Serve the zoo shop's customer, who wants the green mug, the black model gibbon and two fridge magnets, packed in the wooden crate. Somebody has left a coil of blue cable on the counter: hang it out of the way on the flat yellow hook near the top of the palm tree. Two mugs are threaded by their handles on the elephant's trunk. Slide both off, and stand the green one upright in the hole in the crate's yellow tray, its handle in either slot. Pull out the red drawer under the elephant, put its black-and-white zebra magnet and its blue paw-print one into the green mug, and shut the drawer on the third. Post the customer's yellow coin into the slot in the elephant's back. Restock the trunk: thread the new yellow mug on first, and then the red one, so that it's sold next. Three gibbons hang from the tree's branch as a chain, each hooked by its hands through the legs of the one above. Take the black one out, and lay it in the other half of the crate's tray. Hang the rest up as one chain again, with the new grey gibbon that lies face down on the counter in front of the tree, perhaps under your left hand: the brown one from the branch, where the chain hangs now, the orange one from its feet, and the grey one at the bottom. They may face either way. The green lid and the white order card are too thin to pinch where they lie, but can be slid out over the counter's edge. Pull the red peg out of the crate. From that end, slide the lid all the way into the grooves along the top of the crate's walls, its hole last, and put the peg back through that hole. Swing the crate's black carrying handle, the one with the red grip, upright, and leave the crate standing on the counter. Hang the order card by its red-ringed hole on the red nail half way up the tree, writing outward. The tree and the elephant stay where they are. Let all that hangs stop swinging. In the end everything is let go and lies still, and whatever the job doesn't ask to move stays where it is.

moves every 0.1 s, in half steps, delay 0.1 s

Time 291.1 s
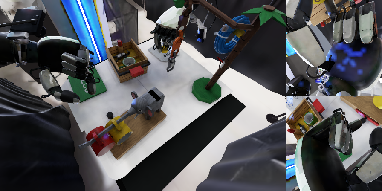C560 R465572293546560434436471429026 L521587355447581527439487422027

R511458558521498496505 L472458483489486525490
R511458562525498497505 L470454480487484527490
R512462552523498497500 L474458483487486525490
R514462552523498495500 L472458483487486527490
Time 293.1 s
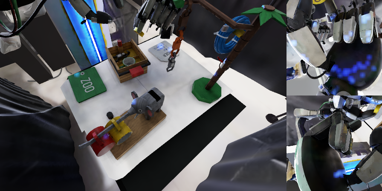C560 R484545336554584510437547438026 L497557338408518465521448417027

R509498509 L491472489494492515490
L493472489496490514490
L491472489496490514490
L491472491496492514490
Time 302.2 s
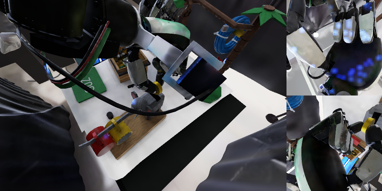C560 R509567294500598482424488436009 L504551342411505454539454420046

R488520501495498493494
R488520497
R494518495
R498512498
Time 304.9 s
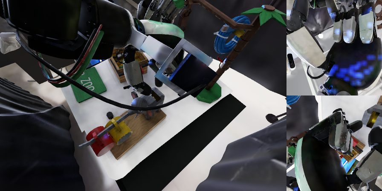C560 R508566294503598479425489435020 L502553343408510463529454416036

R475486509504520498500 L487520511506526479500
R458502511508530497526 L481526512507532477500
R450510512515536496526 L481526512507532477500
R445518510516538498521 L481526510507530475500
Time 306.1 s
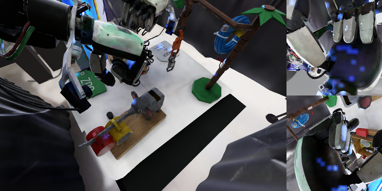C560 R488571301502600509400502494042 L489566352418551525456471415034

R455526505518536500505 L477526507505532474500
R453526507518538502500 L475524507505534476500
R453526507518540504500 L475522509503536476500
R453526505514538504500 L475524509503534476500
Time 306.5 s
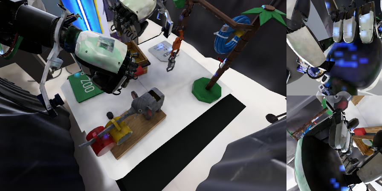C560 R479577303506597524403500523042 L485572355437562547432486428034

R455528505514536504500 L473524509505534476500
R453528507516536502500 L473522509505534478500
R453528509516538502500 L475518507502536480500
R451528506512536501500 L499490510499524494500
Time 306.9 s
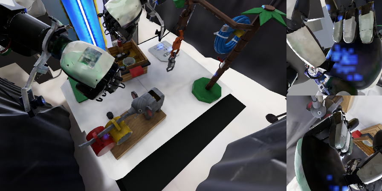C560 R471582305512594533412495547042 L481576358459567562417500444034

R451530506512536501500 L521464512493512509500
R451530508512536503500 L525468507495500509500
R450530510512536503500 L518488502
R454526513512536501500 L504498498
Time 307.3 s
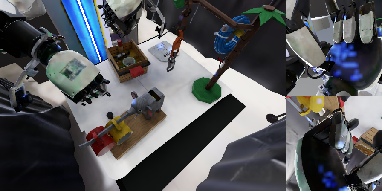C560 R462588306521590538426489567042 L484572360459567562415495448034

R460522512508530503500
R467518508506524503500
R481508506504512500500
R483508506502510500500
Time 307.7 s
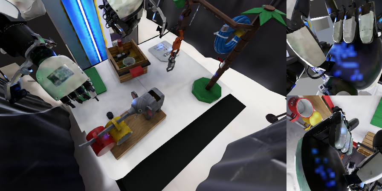C560 R457591308526589539438484577042 L484572360459567562415495448034

R485506506502512500500
R483508506504512502500
R485508506504510500500
R485508504502510500500
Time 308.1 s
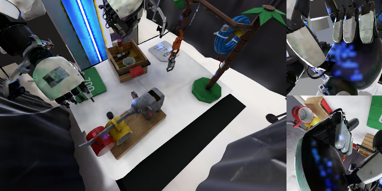C560 R454593309529588539444483581042 L484572360459567562415495448034

R485508504502510502500
R487506505502510500500
R493502505502506500500
R496500502
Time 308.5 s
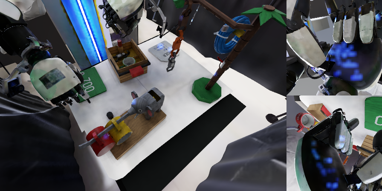C560 R452594310531587538449481584042 L484572360459567562415495448034

hold
hold
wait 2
R502512500500496498500
R506522503500492498500
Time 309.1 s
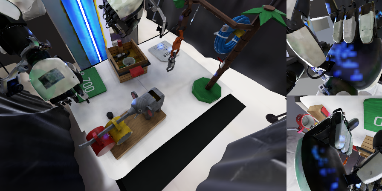C560 R452594310531587538450481584042 L484572360459567562415495448034

R502532502500490500500
R504532504502490498500
R502524504500494500500
R500512502
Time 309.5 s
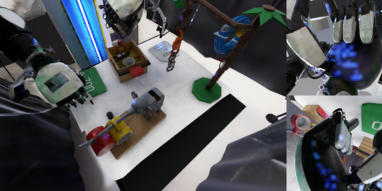C560 R453598310531586540445482582042 L484572360459567562415495448034

R493504511
R484500518
R474500531
R469500539
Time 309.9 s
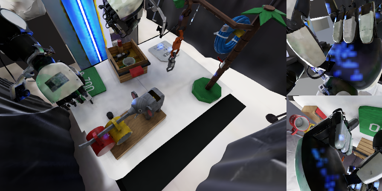C560 R451599312531587539445483582042 L484572360459567562415495448034

R467502542
R465504544
R464504546
R462506548
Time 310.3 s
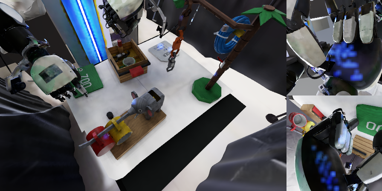C560 R445598318532587538445485582042 L484572360459567562415495448034

R474506535
R486506520
R492506513
R502500500
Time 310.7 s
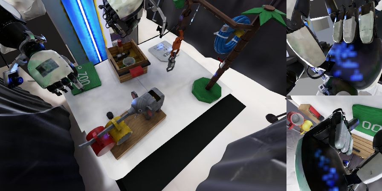C560 R443598321532587538445485582042 L484572360459567562415495448034

R507496491
R509496491
R509476491
R512456487
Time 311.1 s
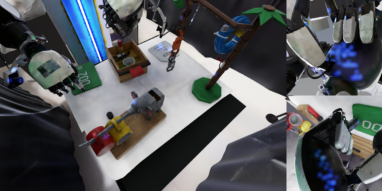C560 R443597322529587541444481581042 L484572360459567562415495448034

R510462487
R505480491
R500496496
hold
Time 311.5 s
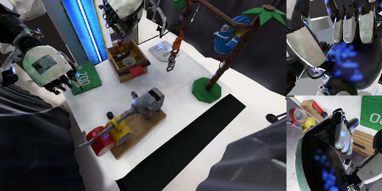C560 R444592320530587540445482581042 L484572360459567562415495448034

hold
hold
R495500509512508503481 L482524496503506490500
R490502521523514507481 L465548492506510481500
R492500521522512505486 L461544491504512482500
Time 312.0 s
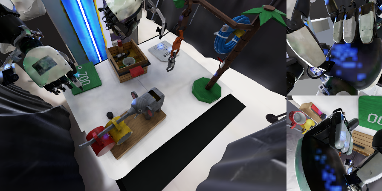C560 R444593321530585543448477582036 L483574359462568563414500449033

R490498519524514503495 L472522495503508494500
R483498522528518505500 L488506499
R477496526533522508500
R477494524534522506500
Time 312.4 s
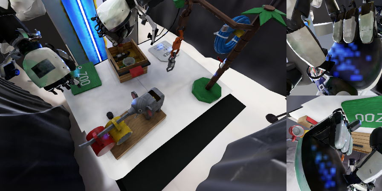C560 R441593327532577555458459581028 L478578358469569565412505453033

R475494523534522504500
R469496521534522506500
R466496518533522508500
R468494516534522506500
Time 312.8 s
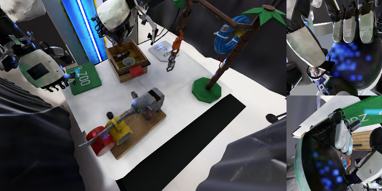C560 R436593333538563568471439574028 L478578358469569566412505453033

R470492515532524504500
R470494517532524506500
R468494516532524506500
R470494515532526506500
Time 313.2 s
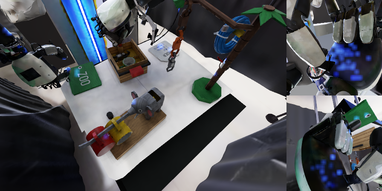C560 R431591337548548574484422561028 L478578358469569566412505453033

R468496514530526505500
R470498515530526505500
R472500515530526505500
R472502515528528503500
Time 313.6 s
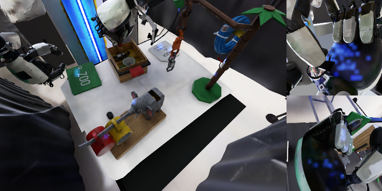C560 R425590340560534573496411545028 L478578358469569566412505453033

R476506515528530501500
R482508512528538501500
R484512512526534499500
R486514513526532499500
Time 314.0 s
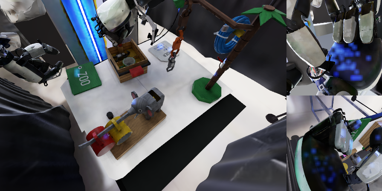C560 R422591343575521563505404527028 L478578358469569566412505453033

R493518511527532495500
R495522511525532493500
R501526510523532491500
R505528513523532489500
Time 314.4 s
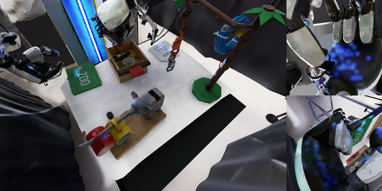C560 R421594344588509547505401510028 L478578358469569566412505453033

R509530511522530484500
R509530511520526484500
R507526509516520488500
R507522507511514491500
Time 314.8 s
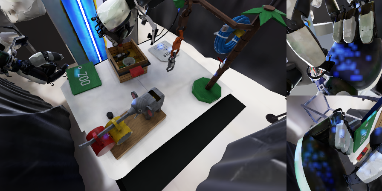C560 R423598345595496530496400497028 L478578358469569566412505453033

R507518505509512493500
R508516503507510493500
R508516503507510491500
R508516503507512491500
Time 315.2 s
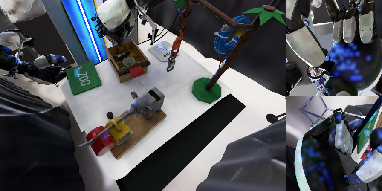C560 R424601345597489522491401492028 L478578358469569566412505453033

R506514505507510495500
R502510504504504498500
R500504502
hold
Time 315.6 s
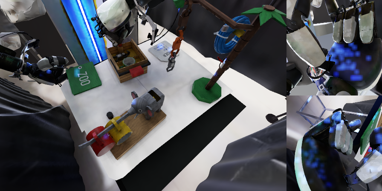C560 R425603346598485516487401489028 L478578358469569566412505453033

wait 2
L500508502498514500500
L502514502498530500500
L500518502500536500500
L496518500500538500500
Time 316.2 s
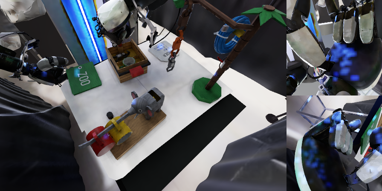C560 R425603345598485516487401490028 L479580359476569568407504463033

L494510499500524500500
L494510499500522500500
L498512500500528500500
L498510500500522498500
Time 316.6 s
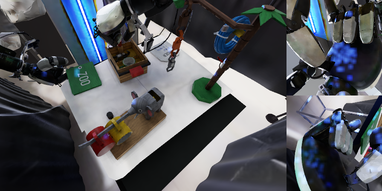C560 R425603345598485516487401490028 L479582359489569571402504481033

L496510500500524498500
L496512500498528500500
L498512500500522500500
L496506500500510500500
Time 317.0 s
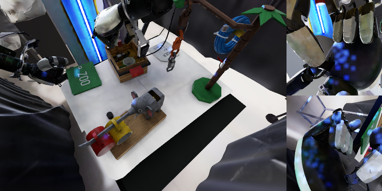C560 R425603345598485516487401489028 L479584359501570572400505497033

hold
L500500500500502500469
L500500500500502500469
L500500500500500500481
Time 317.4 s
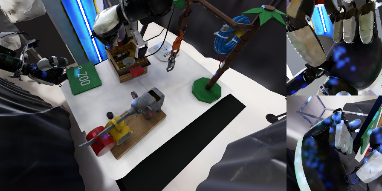C560 R425603345598485516487401490028 L479585359503570572400505500013

L500500498500500500491
L500500500500500500491
L500500500500500500491
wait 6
L500494498505500507491
L500488498511500513491
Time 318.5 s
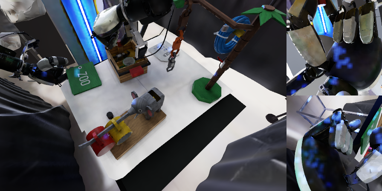C560 R425603345598485516487401489028 L479584359503569572400504500013

L500482496509498511491
L500478498
L500470498
L500462498
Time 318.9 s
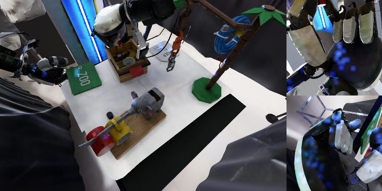C560 R425603345598485516487401489028 L479582359499566575400500499013

L502474498
L502488500
hold
hold
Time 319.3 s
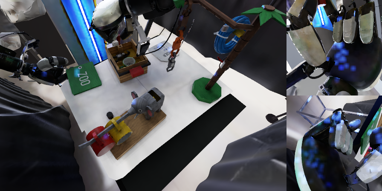C560 R425603345598485516487401489028 L479577358498567574400499499013

hold
R506500487 L502494502
R511500477 L500488502
R513500471498496500500 L500488500
R508498479 L500490498
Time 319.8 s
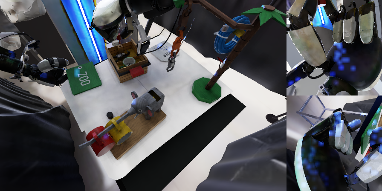C560 R427603344598485516487402488028 L479576359499566575400499499013

R506498483 L500494500
R506500485
R506500483
R506500483
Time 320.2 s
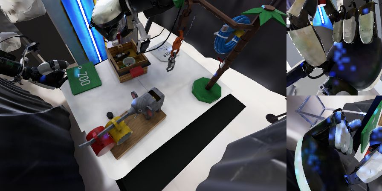C560 R428603341597485517487402488028 L479576359499566575400499499013

R506498483
R504498484
R503500490
R501500494
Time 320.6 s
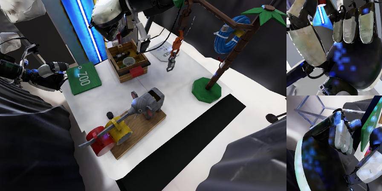C560 R429603338597485517487401489028 L479575359499566575400499499013

R500500498498498500474
R500500498498500500474
R500498498498500500485
hold
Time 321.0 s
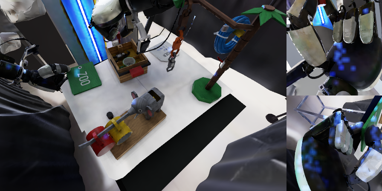C560 R429603338597485518487401489006 L479575359499566575400499499013

hold
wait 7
R500488502
R497476506502500500498
R498466504
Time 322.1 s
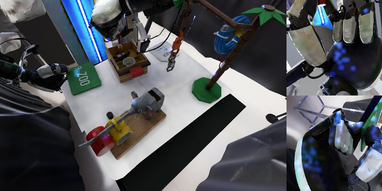C560 R429602337597486518487401490006 L479575359499566575400499499013

R498466502
R500478500
R500488500
R500496500
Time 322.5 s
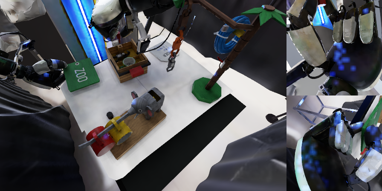C560 R428598337597486518488401490006 L479575359499566575400499499013

hold
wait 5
R516480522500502498498 L497466490491492493491
R531460542499506494498 L496432479483484488491
R538446559501508494498 L498410466477482489491
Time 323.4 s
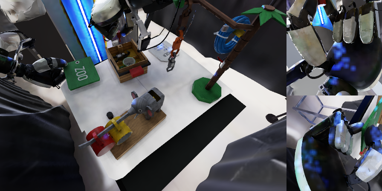C560 R430595340597485518487401491006 L479572358499568573400503496013

R535444560502510496498 L506412462479482490491
R527448562502508500498 L507450477487490494491
R521450563502508504498 L503482490494496499491
R513466544502506504498
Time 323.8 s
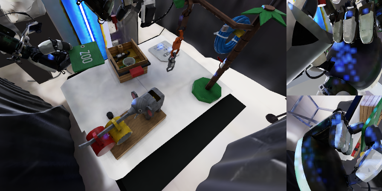C560 R435586351598483513484402492006 L479558352495576565401506485013

R513470546501506506498
R512470556499504508498
R511474548503504506498
R512478554505504507498
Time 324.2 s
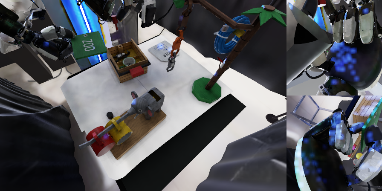C560 R438580361599487511487401493006 L479558352495576565401506485013

R515480560503502508498
R514482552505504507498
R521492559508500503498
R525506565508498503498
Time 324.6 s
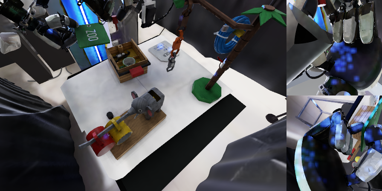C560 R440578371599492511493400494006 L479558352495575565401506485013

R520504551510500501498
R529510548510498497498
R532522540505494494498
R534526536507496493498
